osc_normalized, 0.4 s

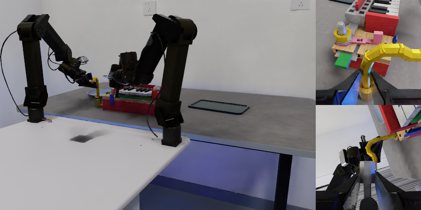R 193 55 177, 51 85 -15, -31 1 -95, 20. L 288 209 108, 20 -83 -51, -97 -24 2, 13. Camera -817 -631 371, 88 40 -26, 41 -91 -1

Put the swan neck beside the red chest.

[0.000, 0.000, 0.000, 0.000, 0.000, 0.000, 0.79, 0.015, 0.007, -0.010, 0.016, 0.013, -0.343, 1.00]
